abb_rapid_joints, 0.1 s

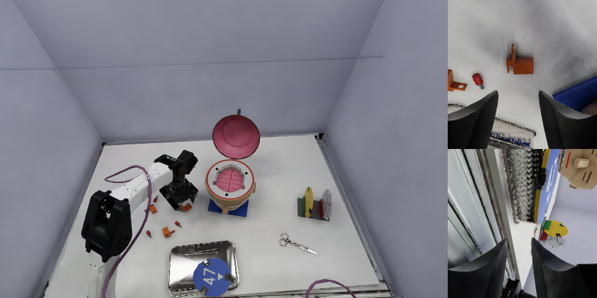R joints 113 134 80 -81 58 52, 17 -25 42, 92 1 -39, 39 -3 92, 30. L joints -28 125 103 -64 -10 -69, 374 101 59, 12 11 -99, 66 -75 0, 53. Camera -46 -53 878, 65 -1 -76, -4 -100 -2
T_ROB_R: MoveAbsJ [113.2,134.3,80.2,-80.9,58.4,51.8], vmax, fine, tool0;
T_ROB_R: g_MoveTo 29.8;
T_ROB_L: MoveAbsJ [-27.9,125.1,103.0,-63.8,-9.6,-69.3], vmax, fine, tool0;
T_ROB_L: g_MoveTo 52.6;

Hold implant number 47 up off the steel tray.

T_ROB_R: MoveAbsJ [113.2,134.5,80.2,-86.2,62.8,54.2], vmax, fine, tool0;
T_ROB_R: g_MoveTo 30.0;
T_ROB_L: g_MoveTo 53.7;
